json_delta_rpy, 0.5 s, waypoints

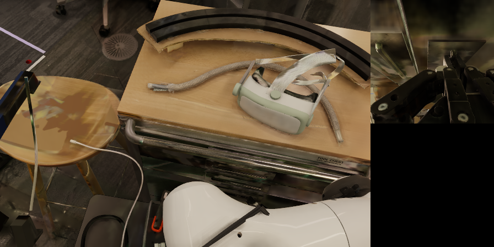R 333 -113 -348, 70 72 1, 1 0 -100, 7. Camera -102 14 794, 51 11 -85, 21 -98 0

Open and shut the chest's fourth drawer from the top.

{"arm": {"position": {"x": -2.3, "y": -0.6, "z": 0.7}, "rotation": {"roll": 0.2, "pitch": 0.9, "yaw": -0.8}, "grip": 0.42}}
